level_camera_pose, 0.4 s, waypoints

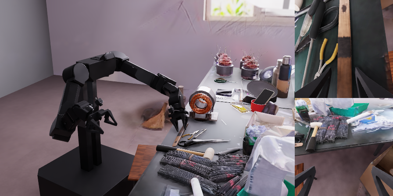R -179 633 1337, 80 38 -47, -51 0 -86, 99. L 186 765 1602, 14 74 -66, -86 42 29, 43. Base. Camera 789, 0 34 94, 100 0 0
R455658584580538453449500414099 L547691651514574434414542529043 B500500500

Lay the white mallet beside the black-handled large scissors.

L538678654515575436412540526044
